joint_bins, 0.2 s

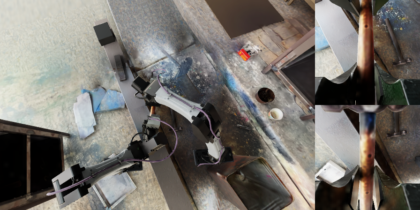R joints 46 122 104 -62 15 56, 309 53 467, 29 -5 -95, -19 -98 0, 24. L joints -67 61 22 -6 -48 -30, 199 77 465, 87 -13 -48, -21 -97 -11, 27. Camera 40 44 1271, 31 -1 -95, -9 -100 -1

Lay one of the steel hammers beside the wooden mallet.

128 128 128 128 128 128 0 128 128 128 128 128 128 0
